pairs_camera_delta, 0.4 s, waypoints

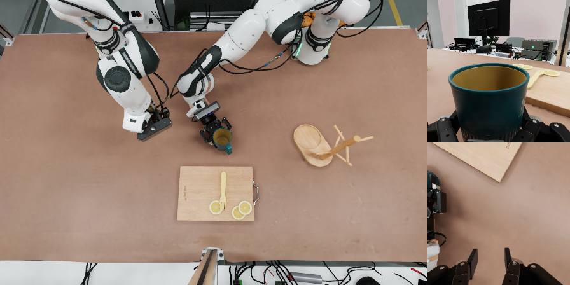R -220 -61 933, 9 30 95, -87 50 -8, 42. L 46 3 1069, 53 84 -14, -85 51 -15, 78. Camera 1050, -3 -34 -94

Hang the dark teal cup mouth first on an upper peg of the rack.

R: position x=+1 y=+1 z=+0 rotation rx=+0.0 ry=-0.5 rz=+0.0 grip=-1 | L: position x=+42 y=-32 z=-52 rotation rx=+8.9 ry=-5.7 rz=+1.4 grip=-40
